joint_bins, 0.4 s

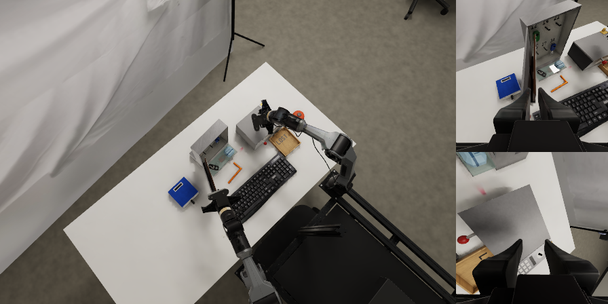R joints 2 113 -94 -11 51 -47, 485 -235 168, 45 -7 -89, 79 -43 44, 37. L joints -20 72 -58 2 35 4, 347 183 262, 68 -22 -70, -39 -92 -9, 13. Camera 189 252 1434, 21 -19 -96, -68 -73 -1

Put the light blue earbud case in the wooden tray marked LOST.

156 123 142 100 120 228 158 131 106 147 132 112 165 62
